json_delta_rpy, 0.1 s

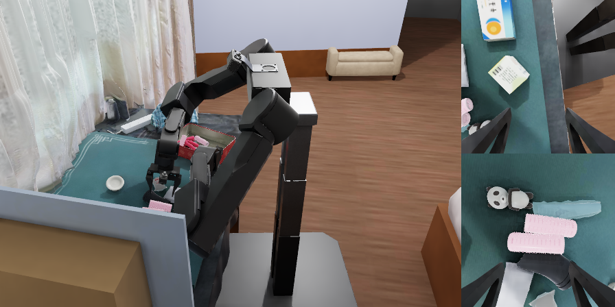R 462 57 77, 18 26 -95, 98 1 19, 72. L 283 90 117, -8 -25 -96, -95 31 -1, 61. Base. Camera 239 1222 1035, -1 -83 -56, -100 2 0

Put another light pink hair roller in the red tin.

{"right": {"position": {"x": 0.9, "y": 0.0, "z": 0.2}, "rotation": {"roll": 0.1, "pitch": -0.1, "yaw": -0.4}, "grip": 0.99}, "left": {"grip": 0.62}}
